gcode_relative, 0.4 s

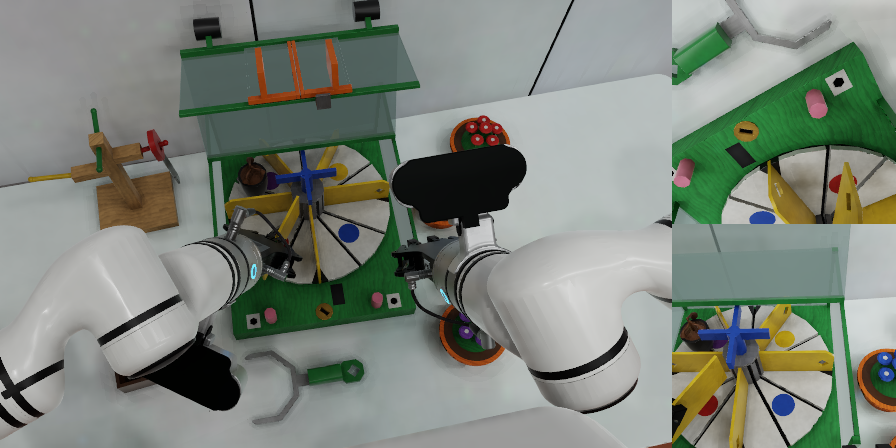R 346 -108 159, 53 1 -85, 0 -100 -1, 14. L 400 48 116, 46 -27 -85, 57 82 5, 3. Camera 103 35 782, 42 -8 -90, -19 -98 0

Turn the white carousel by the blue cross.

T1 G91 G1 X33.7 Y35.6 Z4.0 A0.2 B-4.2 C3.0 S8.4
T2 G91 G1 X-5.2 Y10.6 Z39.8 A6.3 B-3.0 C-5.6 S0.0
